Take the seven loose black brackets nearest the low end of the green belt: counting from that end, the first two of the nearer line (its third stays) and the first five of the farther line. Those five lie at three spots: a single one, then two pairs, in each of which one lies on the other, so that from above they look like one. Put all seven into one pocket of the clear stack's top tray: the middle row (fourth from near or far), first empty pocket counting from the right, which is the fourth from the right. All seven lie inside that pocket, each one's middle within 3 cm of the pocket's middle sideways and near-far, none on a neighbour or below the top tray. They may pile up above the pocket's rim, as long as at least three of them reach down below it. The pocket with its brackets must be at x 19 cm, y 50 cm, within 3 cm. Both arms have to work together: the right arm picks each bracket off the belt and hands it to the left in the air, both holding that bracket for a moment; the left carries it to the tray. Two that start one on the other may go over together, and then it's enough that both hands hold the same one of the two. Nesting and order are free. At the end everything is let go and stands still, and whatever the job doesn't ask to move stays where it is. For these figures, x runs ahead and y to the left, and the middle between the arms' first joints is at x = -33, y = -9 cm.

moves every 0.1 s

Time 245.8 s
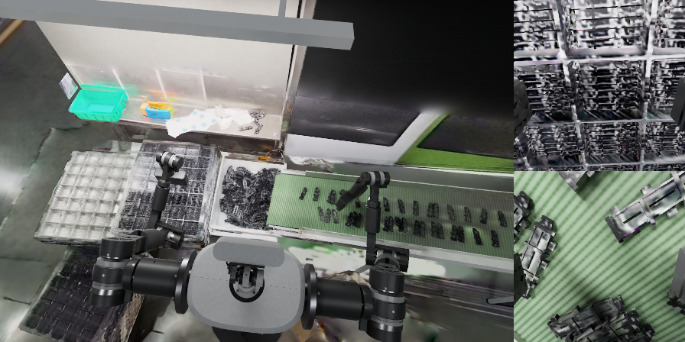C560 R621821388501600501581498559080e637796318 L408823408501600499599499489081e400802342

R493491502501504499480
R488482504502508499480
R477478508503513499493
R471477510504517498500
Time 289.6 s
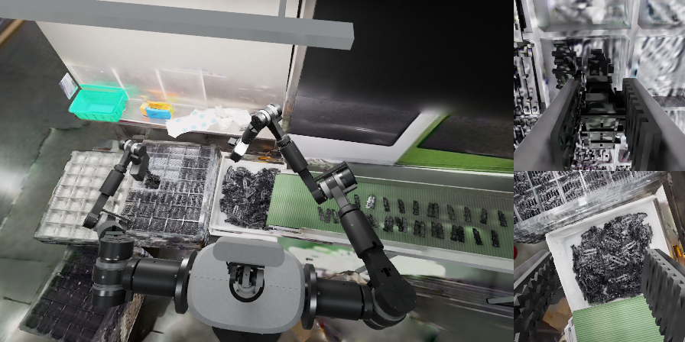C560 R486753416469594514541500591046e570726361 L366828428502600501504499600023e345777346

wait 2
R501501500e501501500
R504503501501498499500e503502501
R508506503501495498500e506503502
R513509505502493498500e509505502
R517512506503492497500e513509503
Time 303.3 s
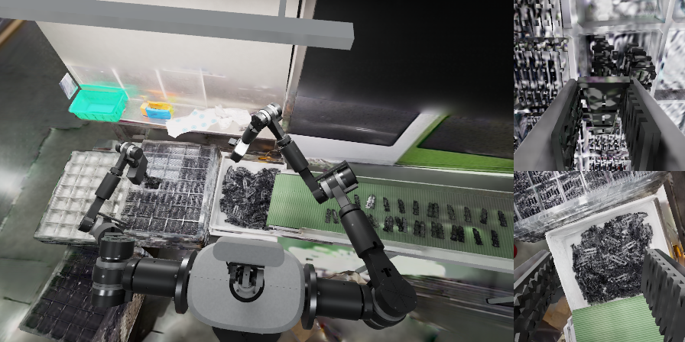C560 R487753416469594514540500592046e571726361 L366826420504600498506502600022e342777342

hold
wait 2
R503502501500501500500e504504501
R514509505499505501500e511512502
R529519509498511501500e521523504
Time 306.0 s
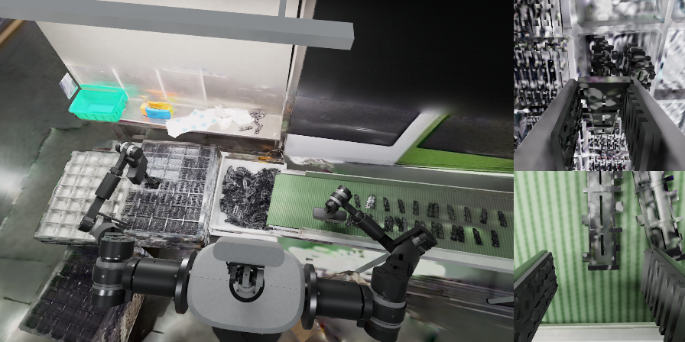C560 R600828370520597515596483480046e659778321 L366825421504600498506502600022e342777342

R502504501500498500486 L500504500
R503509502500497500486 L500507500
R504511501500498500495 L500507500
R503512499e508490501 L500507500500500499490
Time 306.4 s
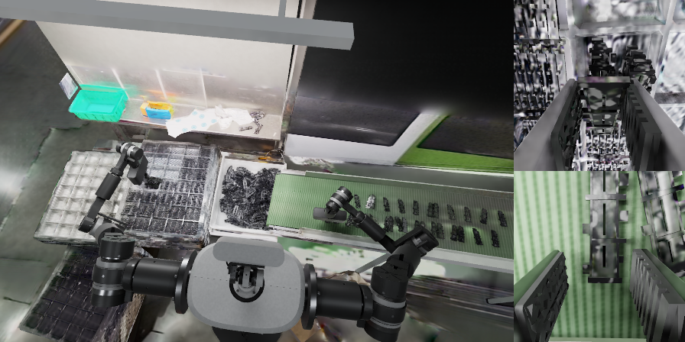C560 R600831370519597516597484483034e661777320 L366827421505600498506502600022e342777342

R503509499e508488504 L500508499
R504504500 L500508499
R502503501 L500508500
R501503500 L500508500
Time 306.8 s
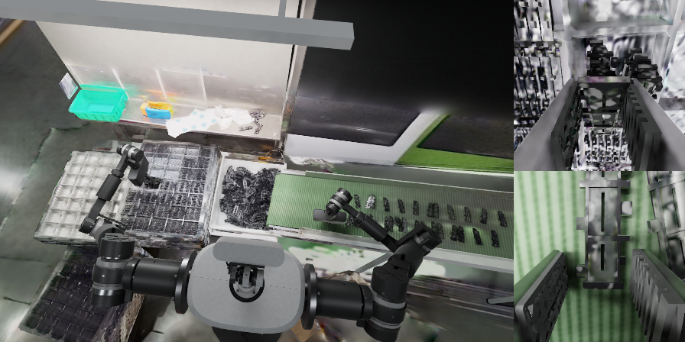C560 R601833370519597516597484483034e663775320 L365831421505600498506502600022e342778341

R500502500e504490506 L500506499
R500501500e504487508 L500504499
R502500501500500499467 L500502500500500500514
R501500500500500499467 L500500500500500500508
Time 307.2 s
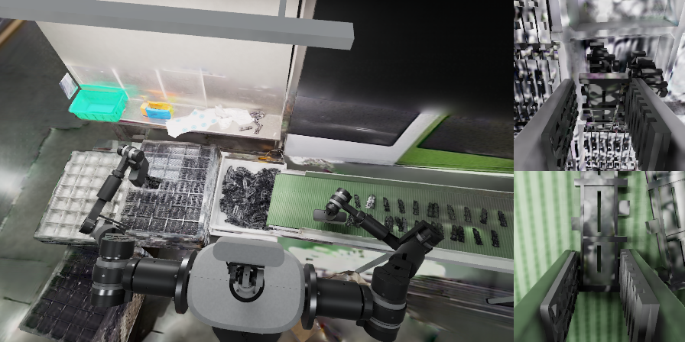C560 R602834370519597516597483483022e664772321 L365832421505600498506502600030e342779341

R500500500500500500479
R499500500500500500479
R500500500500500500479
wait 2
R496493501 L503493500
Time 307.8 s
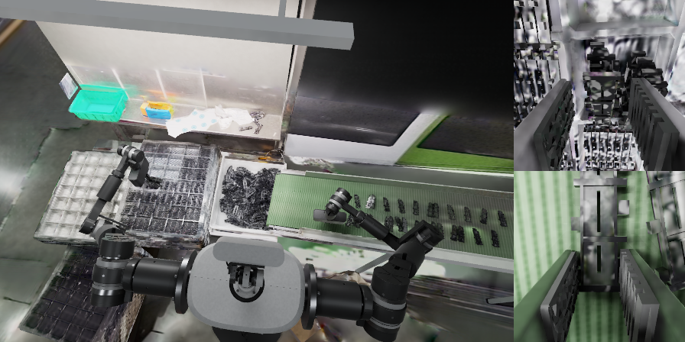C560 R601834370520597515597483483022e663771322 L365832420505600498506502600031e343778341

R492486502 L506486500
R480477508501496501490 L518477502500501499500
R469471513501493501490e481486530 L528472503500502499500
R459469517501489502490e477483535 L537469505501503498525
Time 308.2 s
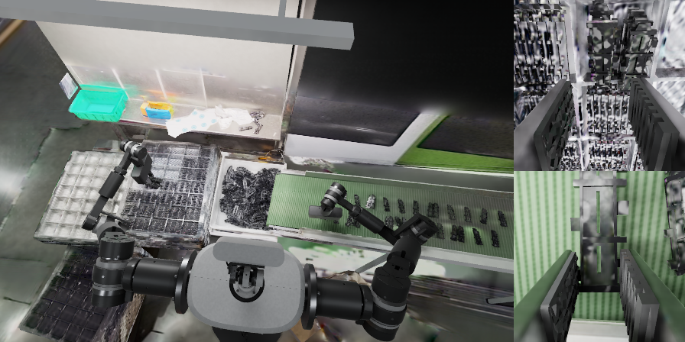C560 R592824373517597517598484490022e658769330 L374822421506600497507503600038e345777345

R456468520502486503490 L542469504501504496525
R454469520502486503490 L544470504500504496510
R454470519501485503490 L544470505500504497500
R454469519501485503490 L544469505501505496500
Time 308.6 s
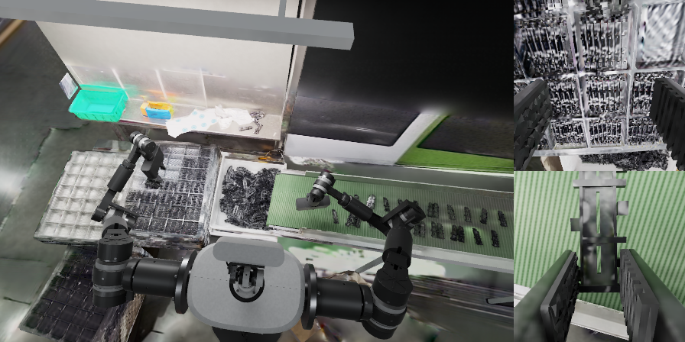C560 R573812381510597521599488511022e646763343 L392810421511599496513503599056e353775354

R454469519501486503490e471478528 L544469504500504496500
R453469518501485503490e471476526 L544470504500504497500
R455469519502485503490 L545469505501504496500
R455469518502486503490 L544469504500504496500
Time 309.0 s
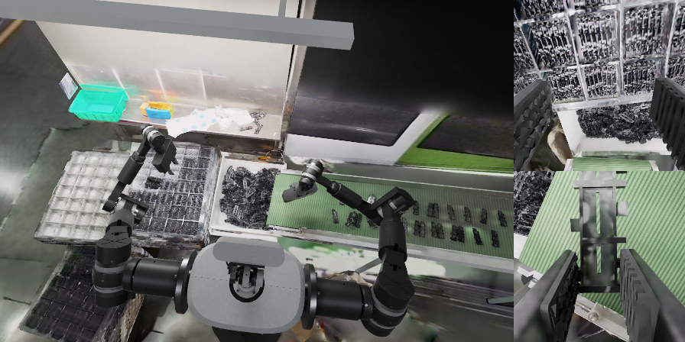C560 R555800389501597523594491533022e633755353 L410797422516599494518503598056e364772363

R455469518501486503490 L544469504500504497500
R454469518501485503490 L545469504500504497500
R454469517501486503490 L545469504500505496500
R454469517501486503490 L544469504500504496500
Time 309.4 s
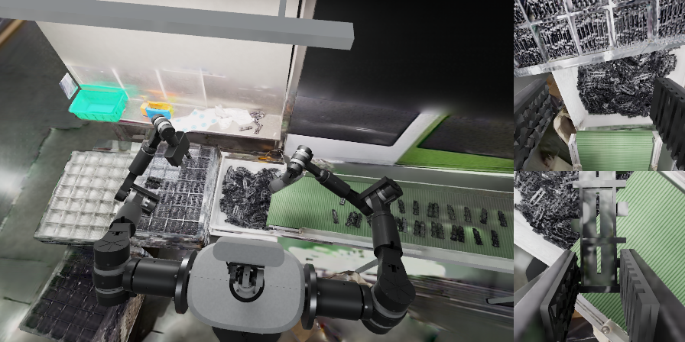C560 R536787396492597523585495553022e619747360 L429785424520598492524502597056e376766372

R454469517501485503490 L544469503500504496500
R454469517501486503490 L544469503500504496500
R454469516501486503490 L544469503500504497500
R454469516501486503490 L544469503500504497500
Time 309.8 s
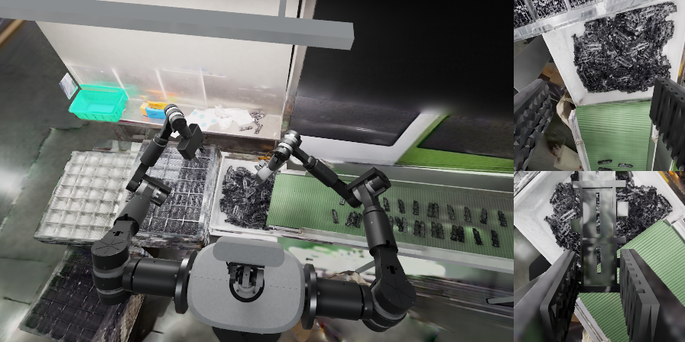C560 R517775404483596522571497570022e604738364 L447773425525596490530502595056e389758380

R454469516501486503490 L545469502500504496500
R455469516501486503490 L544468499500504496500
R455468516500486503490 L543468496500504497500
R457469515500486503490 L541469493500504497500
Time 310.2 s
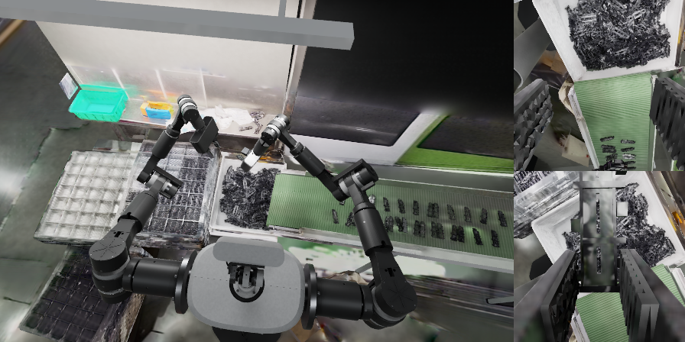C560 R498762412475595518554499584022e589727365 L465760424529595488535501594056e402749384

R459470514501486503490 L539470491500504497500
R469476510501489503490 L529478492500504497500
R478482506500493502490 L520484493500503498500e519493500
R489491503500496501490 L510492496e512498500
